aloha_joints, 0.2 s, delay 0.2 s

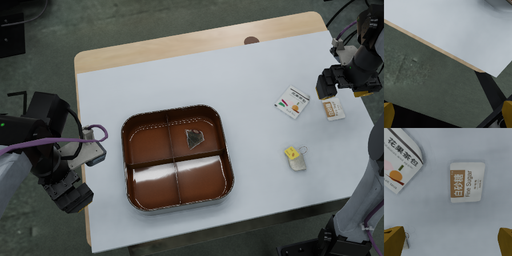R joints -22 116 99 -73 -1 -17, 356 -454 101, 0 2 -100, -10 -99 -2, 79. L joints -20 89 77 -78 0 41, 250 223 148, -1 1 -100, -87 -49 0, 92. Camera -3 8 852, 41 -9 -91, -21 -98 0
[-0.342, 1.553, 1.337, -1.365, -0.002, 0.713, 0.99, -0.391, 2.023, 1.725, -1.282, -0.016, -0.292, 0.85]

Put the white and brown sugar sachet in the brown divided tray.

[-0.342, 1.553, 1.337, -1.365, -0.002, 0.713, 1.00, -0.418, 2.095, 1.671, -1.156, 0.010, -0.351, 0.85]
